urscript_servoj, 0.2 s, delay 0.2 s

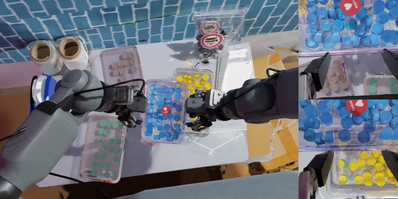R joints 9 45 -105 101 53 -13 5, 309 -102 135, 16 39 -91, 97 -21 8, 71. L joints 48 -59 17 -90 26 17 62, 333 30 133, -1 -43 -90, -98 19 -8, 70. Camera 110 36 1221, 22 -3 -97, -12 -99 0
servoj([0.1592, 0.7784, -1.8364, 1.7691, 0.9180, -0.2343, 0.0956]) # right
rq_move(75) # right
servoj([0.8291, -1.0370, 0.3003, -1.5765, 0.4465, 0.3011, 1.0784]) # left
rq_move(77) # left

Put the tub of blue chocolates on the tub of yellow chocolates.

servoj([0.2130, 0.6978, -1.8766, 1.6983, 0.8488, -0.1204, -0.0319]) # right
rq_move(78) # right
servoj([0.7521, -1.1872, 0.3479, -1.4789, 0.4792, 0.3569, 1.0897]) # left
rq_move(78) # left
